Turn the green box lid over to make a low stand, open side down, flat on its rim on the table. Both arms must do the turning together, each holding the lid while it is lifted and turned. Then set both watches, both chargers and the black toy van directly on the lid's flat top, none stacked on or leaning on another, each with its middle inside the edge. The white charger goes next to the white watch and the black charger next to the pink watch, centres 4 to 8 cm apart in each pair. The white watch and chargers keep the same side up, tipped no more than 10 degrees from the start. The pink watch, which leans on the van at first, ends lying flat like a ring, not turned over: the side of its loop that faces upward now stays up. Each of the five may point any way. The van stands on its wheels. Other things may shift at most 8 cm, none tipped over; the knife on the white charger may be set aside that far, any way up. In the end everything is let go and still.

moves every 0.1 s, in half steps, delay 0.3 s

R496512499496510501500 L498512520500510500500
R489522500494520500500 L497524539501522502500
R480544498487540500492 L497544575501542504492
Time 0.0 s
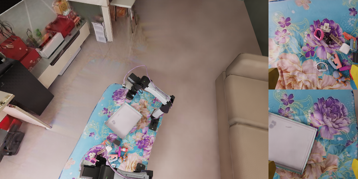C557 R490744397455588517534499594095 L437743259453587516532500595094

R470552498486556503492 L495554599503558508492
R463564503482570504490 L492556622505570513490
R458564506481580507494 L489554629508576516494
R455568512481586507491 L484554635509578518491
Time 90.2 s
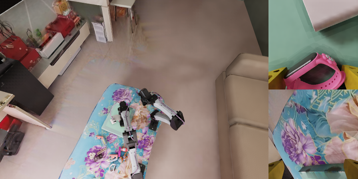C557 R516787408471580553542560433074 L471809357476597492482504598070

L492496507503502503518
L490496508504502505511
L493496509
L492496507
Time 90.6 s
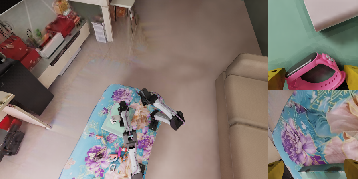C557 R516787408471580553542560433074 L471809357476597492482504598080

L492496507
L494484506
L496472508
L505438509502500506500
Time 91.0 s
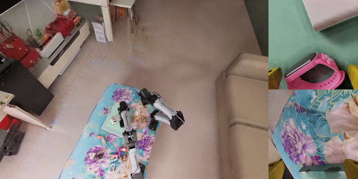C557 R516787408471580553542560433074 L471809357476597492482504598086

L512404511502496506500
L505388485500490506500
L498402446494486506500
L467452389484482503495
L441464364489482506495
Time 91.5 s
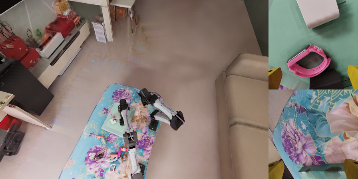C557 R516787408471580553542560433074 L471797360475597497482498598086

L413464357501480508491
L395464378514482514491
L396476393516488516491
L402488397512492515491
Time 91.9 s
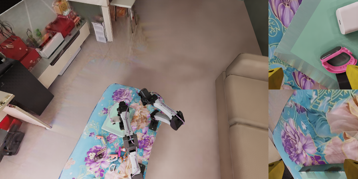C557 R516787408471580553542560433074 L468792339477596483472511595079

L404494398509494514491
L403492394509494514492
L402490391507496514491
L400488387507496514492
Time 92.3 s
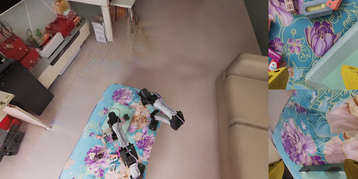C557 R516787408471580553542560433074 L455790320476596482463508592067

L401496389505498515491
L401506389503498516494
L416530417503502514500
L426548446503506514500
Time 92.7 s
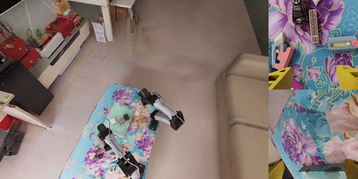C557 R516787408471580553542560433074 L440792296476595481453506588053

L442546480505510513500
L453536500505510513500
L462520511505508513500
L471514508503504509500
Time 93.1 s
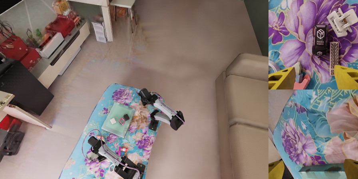C557 R516787408471580553542560433074 L431798283476595480450506586050

L476508504503502508500
L482506502
L485508499
L487508498
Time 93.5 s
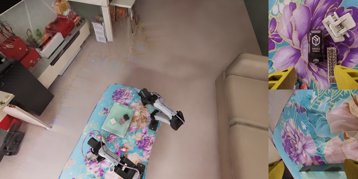C557 R516787408471580553542560433074 L429801283473594482453503588050

L487506498
L485504499
L485504499
L485504499
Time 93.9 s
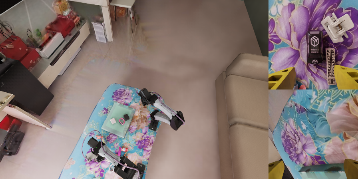C557 R516787408471580553542560433074 L429801284472594483453502588050

L485504499
L487506500
L492504501
L496504501
hold
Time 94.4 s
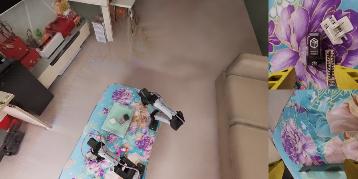C557 R516787408471580553542560433074 L427801283471594483453501588050

hold
hold
hold
L489516498499504503495
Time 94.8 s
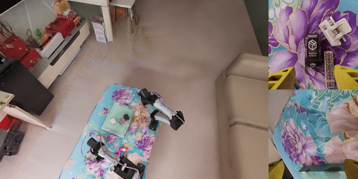C557 R516787408471580553542560433074 L427801284470594483453501588050

L478532499502508506495
L477544495501508504500
L477544495
L478532499
L482524502503502503500
L486518503
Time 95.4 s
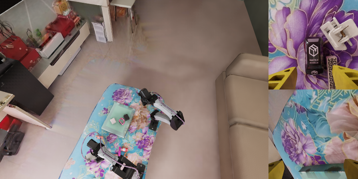C557 R516787408471580553542560433074 L425808282470594483455502589046

L490518501
L494516500
L496516499502500499500
L496516499
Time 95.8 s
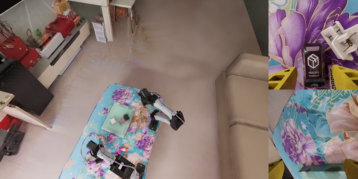C557 R516787408471580553542560433074 L423812281469594483456501590046

L496514499
L498512501501500497500
L498508501
L499504503
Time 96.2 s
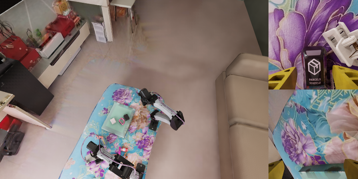C557 R516787408471580553542560433074 L423814281469594483456502590046

L497500503
L498498505
L498498505
L498498505
